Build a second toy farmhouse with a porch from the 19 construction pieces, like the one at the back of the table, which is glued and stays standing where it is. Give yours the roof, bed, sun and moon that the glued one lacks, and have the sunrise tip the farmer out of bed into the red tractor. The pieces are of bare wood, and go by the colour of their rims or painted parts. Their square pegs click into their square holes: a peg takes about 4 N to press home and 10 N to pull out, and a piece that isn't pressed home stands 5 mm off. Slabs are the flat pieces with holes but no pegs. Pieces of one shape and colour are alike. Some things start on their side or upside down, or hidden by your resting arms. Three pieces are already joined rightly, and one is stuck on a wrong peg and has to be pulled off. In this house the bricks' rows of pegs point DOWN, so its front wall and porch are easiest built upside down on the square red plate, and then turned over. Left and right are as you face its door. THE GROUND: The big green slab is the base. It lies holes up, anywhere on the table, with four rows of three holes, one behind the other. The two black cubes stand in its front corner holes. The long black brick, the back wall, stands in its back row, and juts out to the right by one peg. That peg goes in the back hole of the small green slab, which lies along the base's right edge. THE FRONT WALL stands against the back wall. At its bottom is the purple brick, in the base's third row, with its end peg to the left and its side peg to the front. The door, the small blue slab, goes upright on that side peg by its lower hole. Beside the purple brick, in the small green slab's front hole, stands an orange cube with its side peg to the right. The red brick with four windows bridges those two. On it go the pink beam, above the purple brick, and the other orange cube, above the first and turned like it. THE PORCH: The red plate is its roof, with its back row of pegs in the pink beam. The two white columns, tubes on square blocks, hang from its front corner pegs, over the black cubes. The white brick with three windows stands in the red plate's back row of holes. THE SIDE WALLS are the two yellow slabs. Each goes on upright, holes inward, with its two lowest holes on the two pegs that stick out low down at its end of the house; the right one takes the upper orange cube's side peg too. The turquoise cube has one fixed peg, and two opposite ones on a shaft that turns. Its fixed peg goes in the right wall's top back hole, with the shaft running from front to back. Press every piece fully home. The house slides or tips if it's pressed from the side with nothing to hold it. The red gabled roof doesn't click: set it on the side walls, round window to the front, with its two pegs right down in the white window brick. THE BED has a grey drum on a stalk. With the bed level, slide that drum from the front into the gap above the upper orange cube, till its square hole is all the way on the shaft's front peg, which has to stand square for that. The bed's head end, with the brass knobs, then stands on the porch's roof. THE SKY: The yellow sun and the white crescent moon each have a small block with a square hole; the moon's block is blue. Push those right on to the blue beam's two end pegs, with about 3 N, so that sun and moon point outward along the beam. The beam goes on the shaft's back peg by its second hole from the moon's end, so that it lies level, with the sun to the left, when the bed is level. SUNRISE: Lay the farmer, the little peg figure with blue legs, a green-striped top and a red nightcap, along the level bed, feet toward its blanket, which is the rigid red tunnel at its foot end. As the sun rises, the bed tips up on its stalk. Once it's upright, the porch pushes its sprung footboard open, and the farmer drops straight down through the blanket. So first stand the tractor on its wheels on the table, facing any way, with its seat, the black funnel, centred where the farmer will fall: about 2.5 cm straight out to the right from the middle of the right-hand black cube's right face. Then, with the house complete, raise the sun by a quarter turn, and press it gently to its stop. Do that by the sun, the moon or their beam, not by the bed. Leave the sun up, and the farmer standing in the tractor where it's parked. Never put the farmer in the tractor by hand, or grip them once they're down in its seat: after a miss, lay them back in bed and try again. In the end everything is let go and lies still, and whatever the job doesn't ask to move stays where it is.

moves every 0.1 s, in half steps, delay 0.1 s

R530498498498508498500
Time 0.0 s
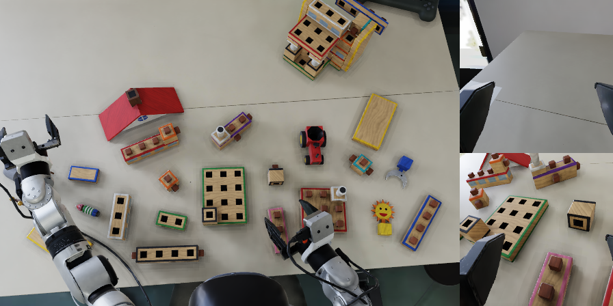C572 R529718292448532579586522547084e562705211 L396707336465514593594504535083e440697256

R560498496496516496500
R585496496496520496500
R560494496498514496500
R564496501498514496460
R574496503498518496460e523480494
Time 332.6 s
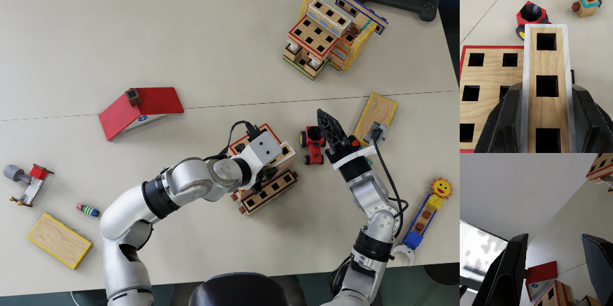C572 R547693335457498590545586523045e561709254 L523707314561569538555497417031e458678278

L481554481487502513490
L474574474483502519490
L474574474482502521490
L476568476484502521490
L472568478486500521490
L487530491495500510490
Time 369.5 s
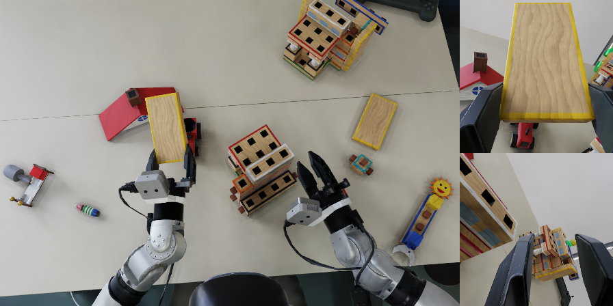C572 R536689310456504590534408521034e587679238 L478692319505501600595469496063e446709241

R482486499518492475500 L565464515520526497490
R480488499520490469500 L573460515524532498490
R476484500523488466500 L577456510528538498490
R474484500525488464500 L572460503528538498490
R474486502525488464500 L563462493528538498490
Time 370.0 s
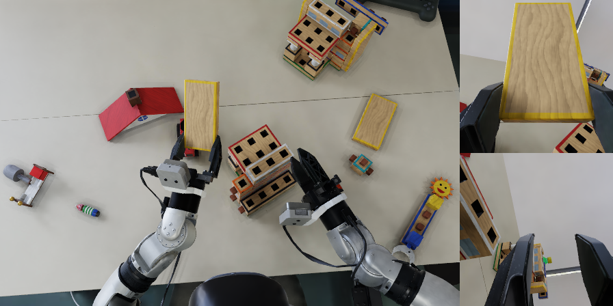C572 R530684311449499586512401507034e587675242 L492686321528487595591471469063e448709246

R474488502523488464500 L555462484530538496490
R476488504523488464500 L535470487522524498490
R477492506523488464500 L517478493514512497490
R477492506525488462500 L508484497506504498490
R475494506525488462500 L506484496
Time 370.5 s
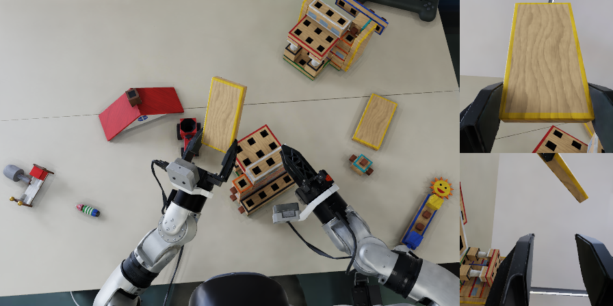C572 R524679311439498579487402487034e586673247 L498683320542476588584474453063e449709247

R477494508525488462500 L506486496
R477496510523488464500 L508484497
R477496512523490464500 L508486497
R479498512523490464500 L504490496
R487504509514494475500 L502494498
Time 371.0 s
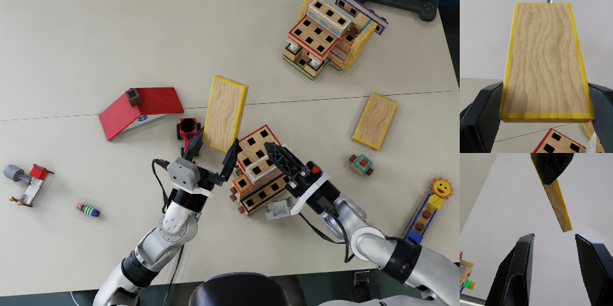C572 R518676312431500573466412468034e585672251 L498682320542475587584474452063e449709247

R489504509514494477500 L502496498
R489502509514494479500
R487500511516492477500
R495504510507496484500
R495504510509496485500
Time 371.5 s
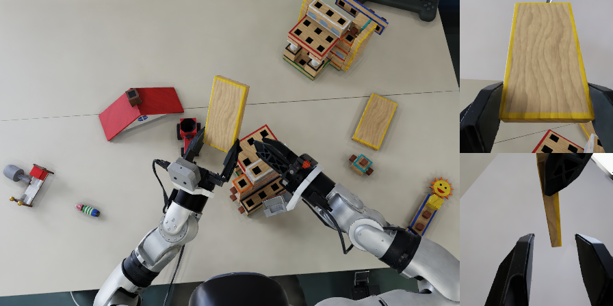C572 R515675314427503568455423455034e584672254 L499681320542475587584474452063e449709248

R493502512511496483500
R489500513516494479500
R493502512509496483500
R499504508505500490500
R504504506
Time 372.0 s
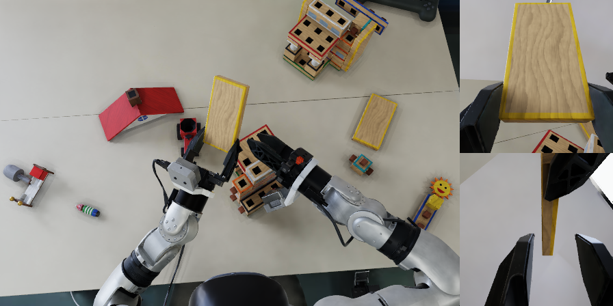C572 R513674315424507565449433447034e583671257 L499681320542475587584474452063e449709248

R504502506
R504502506
R504502506
R504500506
R502500504
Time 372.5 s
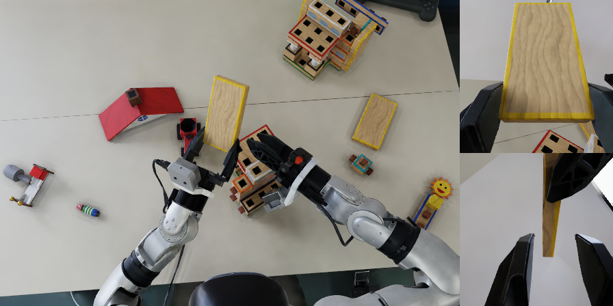C572 R513675315425507565448434447034e583672257 L499681320542474587584474452063e449709248

hold
hold
hold
R485496515500504498500
R474492528500506498500
R474492530502506496500
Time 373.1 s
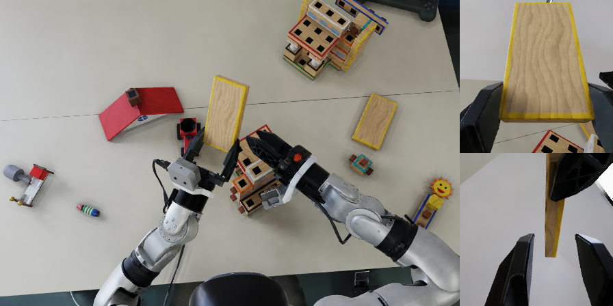C572 R511674317426507566447433447034e582673259 L499681320542474587584474452063e449709248

R480504527498504496500
R482506521
R483504519
R485504515
R487502513
